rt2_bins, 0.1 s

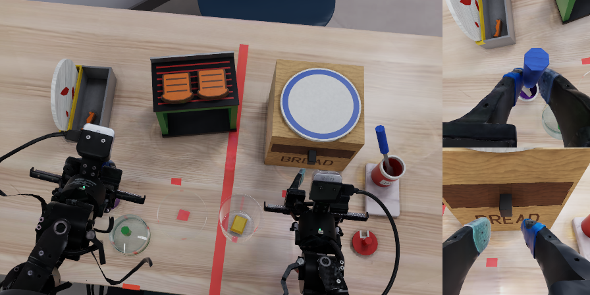R 311 -140 112, 90 2 -43, 2 -100 0, 29. L 266 211 175, 67 10 -73, -8 -98 -21, 14. Camera 54 -10 899, 34 4 -94, 12 -99 0

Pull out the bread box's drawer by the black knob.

0 128 128 128 128 128 128 173 127 128 130 128 128 128 255
